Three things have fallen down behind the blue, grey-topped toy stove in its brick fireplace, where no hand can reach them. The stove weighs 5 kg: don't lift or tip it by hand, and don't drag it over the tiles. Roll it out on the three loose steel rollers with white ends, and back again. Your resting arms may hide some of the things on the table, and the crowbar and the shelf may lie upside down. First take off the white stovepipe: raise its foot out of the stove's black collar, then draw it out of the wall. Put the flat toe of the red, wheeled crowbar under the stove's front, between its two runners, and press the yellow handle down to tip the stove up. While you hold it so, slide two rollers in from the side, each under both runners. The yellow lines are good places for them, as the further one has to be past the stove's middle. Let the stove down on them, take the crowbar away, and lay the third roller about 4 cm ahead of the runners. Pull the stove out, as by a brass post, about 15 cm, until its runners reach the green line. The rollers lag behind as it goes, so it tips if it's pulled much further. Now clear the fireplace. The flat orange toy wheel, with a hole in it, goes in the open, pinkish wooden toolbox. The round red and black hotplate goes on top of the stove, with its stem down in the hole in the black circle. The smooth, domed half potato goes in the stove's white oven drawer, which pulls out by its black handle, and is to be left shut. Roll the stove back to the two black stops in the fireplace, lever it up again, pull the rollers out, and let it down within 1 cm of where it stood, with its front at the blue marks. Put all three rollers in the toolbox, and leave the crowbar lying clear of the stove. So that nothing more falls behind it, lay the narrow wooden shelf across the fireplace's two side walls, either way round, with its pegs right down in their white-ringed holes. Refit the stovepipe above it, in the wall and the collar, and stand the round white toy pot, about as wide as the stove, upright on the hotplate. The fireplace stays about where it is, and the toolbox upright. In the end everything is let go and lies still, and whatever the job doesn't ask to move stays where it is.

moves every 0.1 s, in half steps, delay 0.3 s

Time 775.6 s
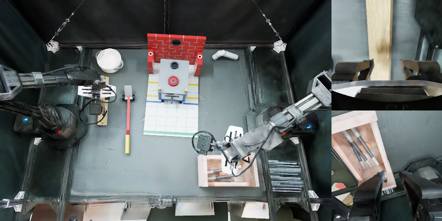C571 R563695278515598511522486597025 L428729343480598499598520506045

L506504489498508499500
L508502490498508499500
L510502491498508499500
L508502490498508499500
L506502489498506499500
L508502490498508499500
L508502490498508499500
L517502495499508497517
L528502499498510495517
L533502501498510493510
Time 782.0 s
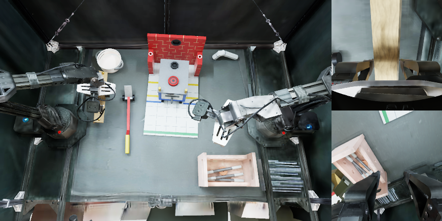C571 R554688298501600500544500590041 L431724345487599504599513498045

R439436587474536537500 L596412492542572471490
R437438586470536536500 L597416490546570474490
R435432587467534539500 L601416490551568476490
R434430589462532540500 L602416488552568478490
R427424591455530541500 L602422488557566484490
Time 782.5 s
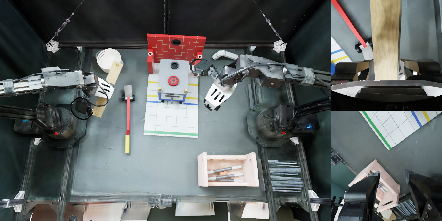C571 R542675320472595484566531569041 L446704346517593532587500451045

R421418595451530542500 L603426486560562487490
R421420589447524542500 L604426482564560489490
R423424583447518541500 L605424480565558489490
R428434570449512535500 L603424480568554493490
R432444559451510531500 L601422479572550494490
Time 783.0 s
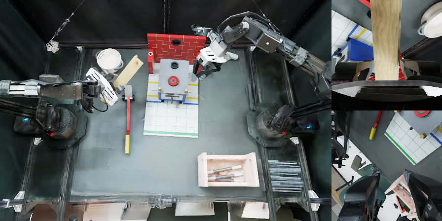C571 R528663337445577467566564539041 L462692347541575552563518425045

R441456540457506525500 L598424476573544497490
R449464530462504523500 L599422474577542498490
R461478514471504517500 L595422472579536499490
R472486501479502512500 L590424473579532499490
R484488498488502509500 L580432473573526499490
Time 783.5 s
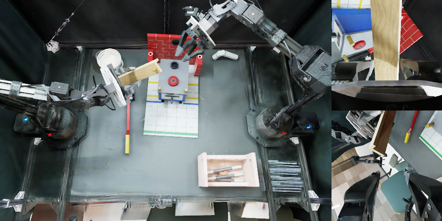C571 R514654351428548450553584505041 L480678349562542566540556427045

R491488497495502507500 L570438476568520499490
R497492497 L553452477559514500490
R498492495 L536466481553508500490
R498490493 L525476479534508500490
R499490496 L516484478517506500490
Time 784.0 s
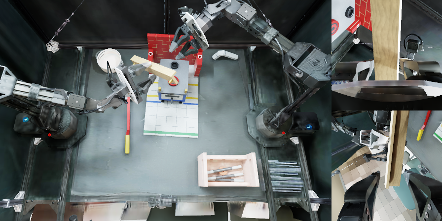C571 R510653352425539447549587494041 L495667348573504568529588463045

R498490495 L512492479508506501490
R498490493 L509494480506506500490
R498488495 L510494478504506501490
R499490496 L507496479504506501490
R498488493 L507494479504504501490
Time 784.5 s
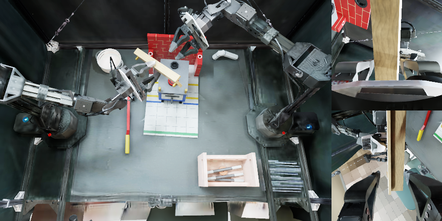C571 R510653352425539447549587494041 L497665348574495567529592475045

R499488496 L508496477504506501490
R498488495 L507494479504506501490
R499488496 L509494480504506501490
R499490496 L508496477504506501490
R498488495 L507494479504504501490
R498488495 L507494479
R500490494 L507496479504504501490
R498490493 L510492478504506499490
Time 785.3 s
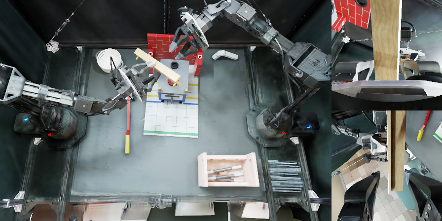C571 R510653352425539447549587494041 L497665348574495567529592475045

R498490493 L511492476504506499490
R490490488501498503500 L511494476504506501490
R481494481 L510494478504506501490
R471496475501496503500 L508494477504506501490
R466496471 L508494477504506501490
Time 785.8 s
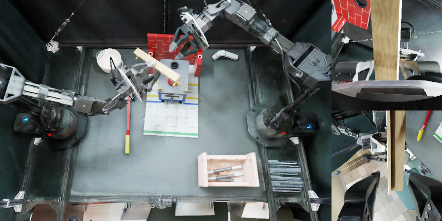C571 R510653352425539447549587494041 L497665349574495568529592475045

R465498473501496503500 L508492477504506501490
R466498471 L507492479504506501490
R468498471 L508494477504506501490
R468500476 L508492477504506499490
R475496480 L508492477504506499490
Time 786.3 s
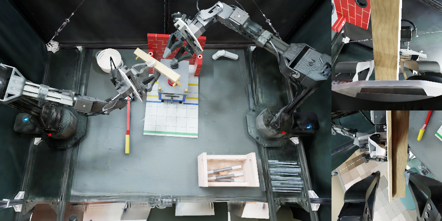C571 R504656348427540445551586495041 L497665348574495567529592475045

R482492485 L508492477504506499490
R490488492 L507494479504504501490
R493488495 L507496479504504501490
R495486496 L507494479504506501490
R495486496 L508494477504506501490
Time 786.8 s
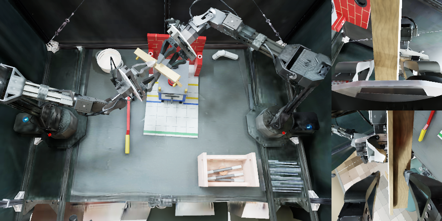C571 R500658344427540445551586495041 L497665348574495567529592475045

R495484496 L508494477504506501490
R495484496 L508492477504506501490
R496484494 L507492479504504501490
R496482494 L508496477504506501490
R496484494 L508492477504506499490
R496484494 L508492477504506499490
R496484494 L508494477504506501490
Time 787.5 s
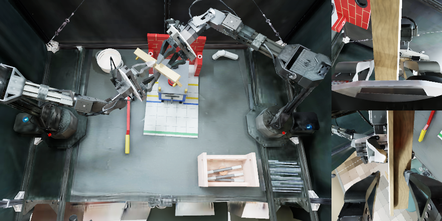C571 R500659344427540445551586495041 L497665348574495567529592474045

R496484492 L508492477504506501490
R496484494 L508496477504506501490
R496484494 L507496479504504501490
R496484494 L508492477504506501490
R496484494 L508492477504506501490
R496484494 L508492477504506501490
R496484494 L508494477504506501490
R496482494 L507494479504506501490
R496484494501500504460 L508494477504506501490
R496484494501500503460 L507492479504504501490
R496482494501498504472 L507492479504504499490
R496484494502498505492 L507492479504506499490
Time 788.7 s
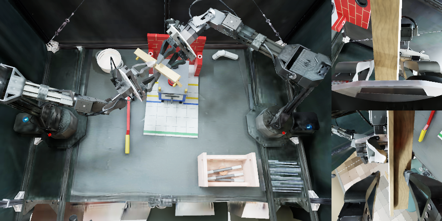C571 R500659344427540445551586495035 L497665348574495567529592474045

R498484495502498505494 L508492477504506501490
R498484495501500504494 L509492476504506501490
R498486495501500504494 L507492479504504499490
R496486492 L508490477504506499490
R498486495 L508492477504506501490
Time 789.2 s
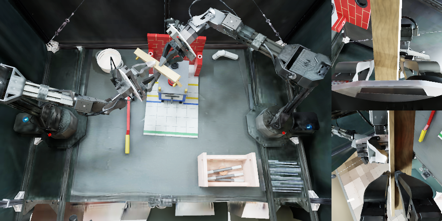C571 R499658344427540445551586495007 L497665348574495567529592475045

R498484493 L508492477504506501490
R498486495 L508492477504506501490
R498484493 L509490476504506499490
R498484493 L508492477504506501490
R498484493 L508492477504506501490
R498484495 L508492477504506501490
R498488495 L508492477504506501490
R498486493 L508490477504506499490
R498484493 L508492477504506501490
R498486493 L508492477504506501490
R498486493 L508492477504506501490
R498486495 L508492477504506501490
R498486495 L508492477504506501490
R498486493 L508492477504506501490
R498486493 L509492476504506501490
R498488495 L509492476504506501490
R498484493 L508492477504506501490
R498486493 L508492477504506501490
R498484493 L508492477504506501490
R496486492 L508492477504506501490
R498486495 L508494477504506501490
R498486493 L507490479504506499490
R498486493 L508492477504506501490
R498486493 L508490477504506499490
R498486493 L507492479504506501490
R496484492 L508492477504506501490
R498486493 L508492477504506501490
R498486493 L507490479504504499490
R498486493 L508490477504506499490
R498486493 L508492477504506501490
R498488493 L508492477504506501490
R498486493 L508492477504506501490
R498486493 L508492477504506501519
R498486493 L508492477504506501519
R498486493 L508492477504506501516
R499488496 L507492479504504501500
R501486498 L508494477504506501500
R501488498 L508492477504506499500
R501488498 L508492477504506501500
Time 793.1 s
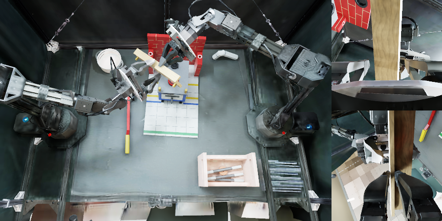C571 R499658344427540445551586495007 L497665348574495567529592475062

R501490496 L508492477504506501500
R501490498 L508492477502506501500
R501490498 L508492477504506499500
R501490496 L507492479504504499500
R499490497 L496488469503506499500
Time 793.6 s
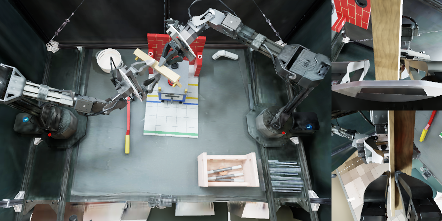C571 R499658344427540445551586495007 L497665348574495567529592475062

R501490498 L486488457503506499500
R501490498 L472490443500506500500
R501490498 L466498430500508500500
R513476505505498504494 L465496438474506491500
R526468516507500505494 L468492448447504483500
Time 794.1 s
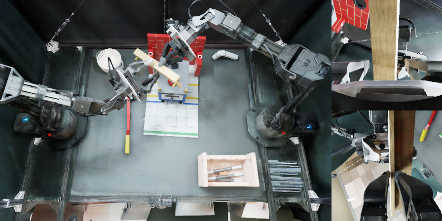C571 R499658344427540445551586495007 L495664347573494568530592475062

R524476528532488501494 L470492464429500479500
R519490541553476496494 L478490473425498477500
R529522551567464492494 L481488482424494475500
R540550561570458489494 L482488491424490475500
R562570571570456489494 L481486495424484475500
